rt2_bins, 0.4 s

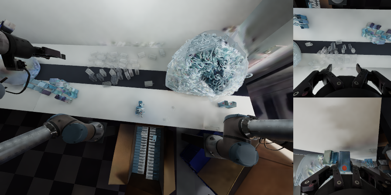R 215 -619 727, 57 73 -37, -79 62 0, 42. L 379 534 1087, 48 -1 -88, -1 100 -2, 88. Camera 82 12 1432, 31 8 -95, 10 -99 -5

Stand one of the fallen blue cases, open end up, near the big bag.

0 128 128 124 126 129 128 61 128 128 128 128 128 128 0
